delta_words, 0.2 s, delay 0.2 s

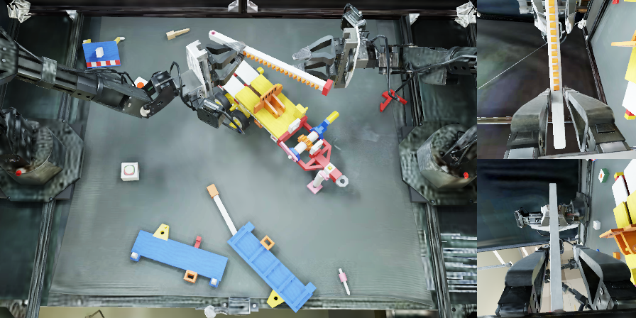R 121 761 494, -100 5 1, 5 100 -7, 31. L 7 759 519, 87 1 50, 4 100 -8, 16. Camera 993, 0 93 35, 100 0 0

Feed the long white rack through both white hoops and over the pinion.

R left 3 up 3 away 3 tipaway 1 open 1 L down 7 away 3 tipaway 1 tipleft 1 close 16
